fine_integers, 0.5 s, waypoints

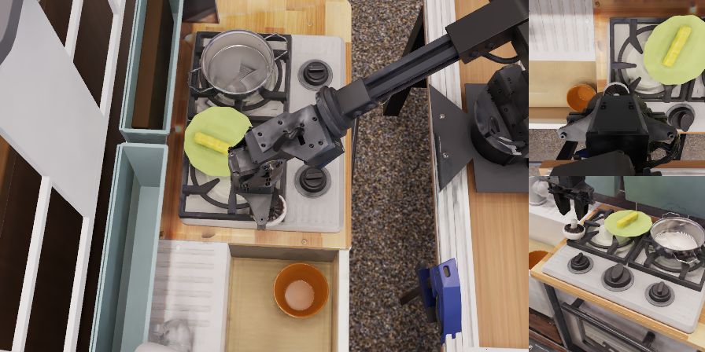R 309 115 72, 2 1 -100, 0 -100 -1, 32. Camera 298 341 791, 2 -33 -94, -100 -5 0
30934,11521,7177,-31334,-14,-299,3227

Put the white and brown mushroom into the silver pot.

30726,11570,4857,-31408,-41,-103,0
